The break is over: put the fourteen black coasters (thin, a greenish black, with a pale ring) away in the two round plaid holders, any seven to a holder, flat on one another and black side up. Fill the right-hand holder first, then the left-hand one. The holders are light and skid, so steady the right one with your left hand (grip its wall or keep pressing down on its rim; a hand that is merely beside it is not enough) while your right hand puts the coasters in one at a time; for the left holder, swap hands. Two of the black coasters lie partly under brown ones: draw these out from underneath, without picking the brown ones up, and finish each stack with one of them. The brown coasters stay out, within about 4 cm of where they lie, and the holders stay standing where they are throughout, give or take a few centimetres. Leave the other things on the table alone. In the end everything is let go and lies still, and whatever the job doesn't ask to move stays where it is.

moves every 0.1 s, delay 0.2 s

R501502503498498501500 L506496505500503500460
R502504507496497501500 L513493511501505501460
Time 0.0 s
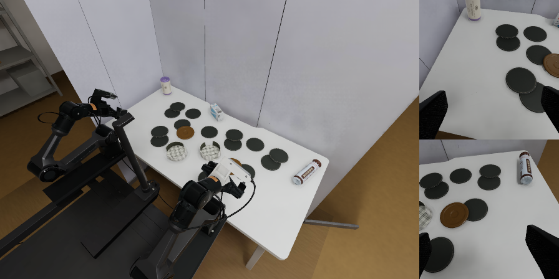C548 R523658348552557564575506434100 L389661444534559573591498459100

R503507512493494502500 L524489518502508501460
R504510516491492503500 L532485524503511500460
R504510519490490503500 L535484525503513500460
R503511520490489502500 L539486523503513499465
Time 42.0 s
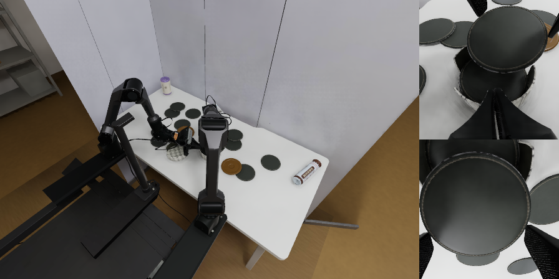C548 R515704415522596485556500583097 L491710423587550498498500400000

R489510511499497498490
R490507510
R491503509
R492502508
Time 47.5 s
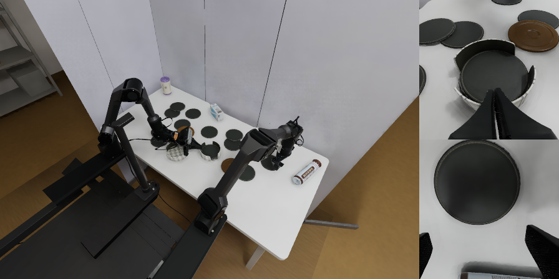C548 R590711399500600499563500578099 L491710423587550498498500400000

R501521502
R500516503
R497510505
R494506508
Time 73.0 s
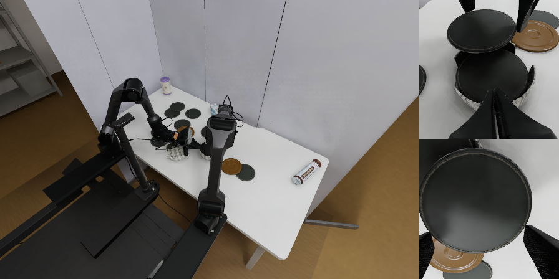C548 R522706421506600494564501577095 L491710423587550498498500400000

R492497490498497495490
R492498490497497495490
R494498491498497495490
R495498492498498496490
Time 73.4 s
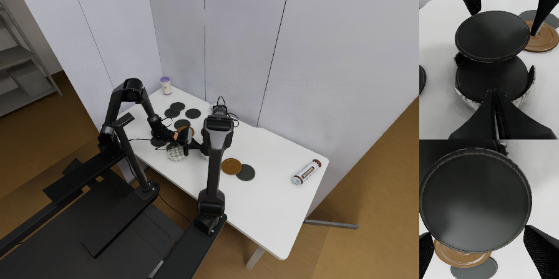C548 R518705418510599492561500579095 L491710423587550498498500400000

R495498492498498496490
R495498492498498496490
R495498493498498496490
R498497495499499497490
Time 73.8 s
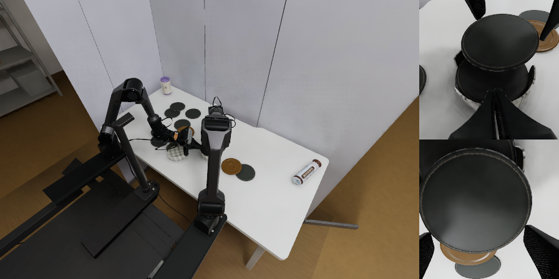C548 R516705416513599490559501581095 L491710423587550498498500400000

R500497496
R502497497
R502497497
R502497498
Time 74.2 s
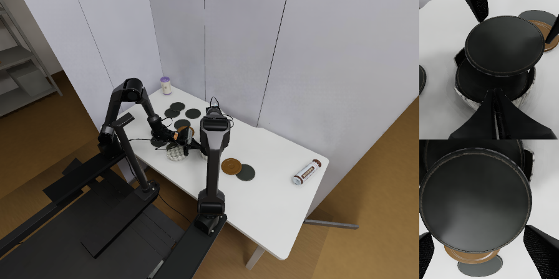C548 R514705415514598489558501582095 L491710423587550498498500400000

R501497498
R502497498
R502497498
R502497498
R501497498
R502497498
R501498498
R501499498
R501499498
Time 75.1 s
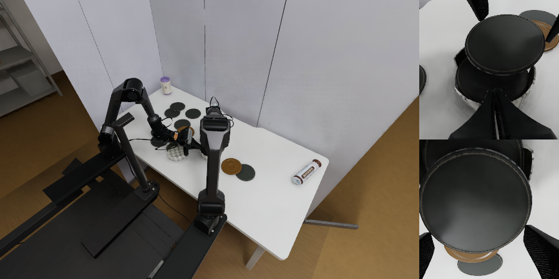C548 R515705415515598489558500582095 L491710423587550498498500400000

R501498498
R501498499
R501498499
R501499499
hold
R501499499
R501499499
R498503501498500496490 L500499500
R495508503496500494490
R492511506496500494490
R490513509497500496490
R490510510498501498490
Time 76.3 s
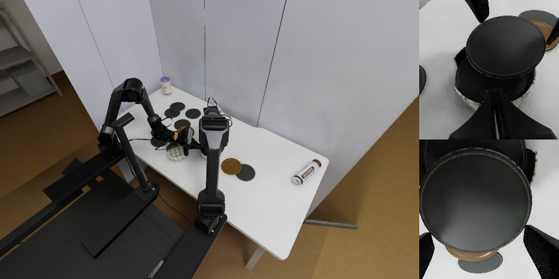C548 R514706415519597487557500582095 L491710423587550498498500400000

R490507510
R490504509
R490504508
R492503506
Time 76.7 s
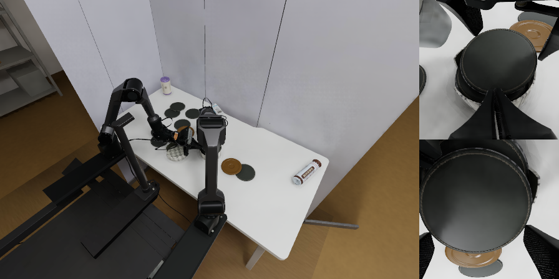C548 R510709418521597485558500582095 L491710423587550498498500400000

R493503505
R495502504
R497502503
R498502502500500500514
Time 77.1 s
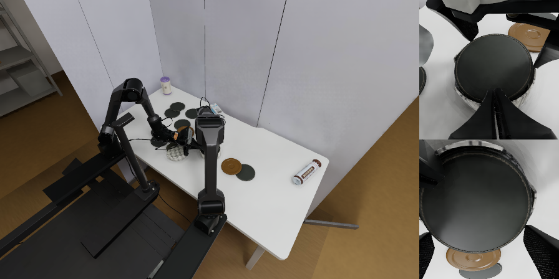C548 R508709420522596485558500582095 L491710423587550498498500400000

R498502501500500500505
R499502501
R499502501
R499502501
